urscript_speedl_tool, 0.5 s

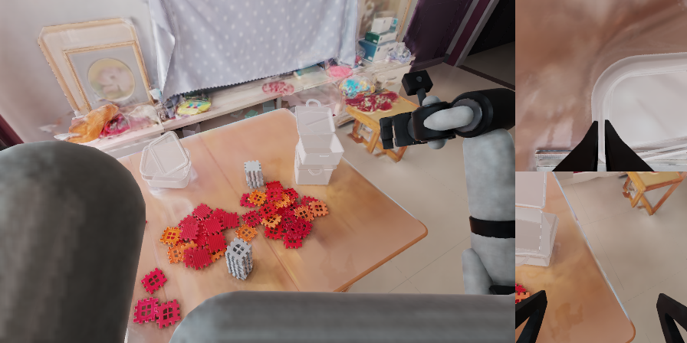R 340 362 477, 14 68 72, 98 -21 1, 89. L -470 652 238, 1 99 -12, 9 -12 -99, 5. Base. Camera 681, 0 72 69, 100 0 0

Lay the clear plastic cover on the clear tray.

speedl(in_tool([0.000, 0.000, 0.000, 0.00, 0.00, 0.00]), a=5) # right
rq_move(2) # right
speedl(in_tool([0.013, -0.012, -0.125, -0.30, 0.04, 0.04]), a=5) # left
rq_move(255) # left
set_base([0.000, 0.000, 0.000])
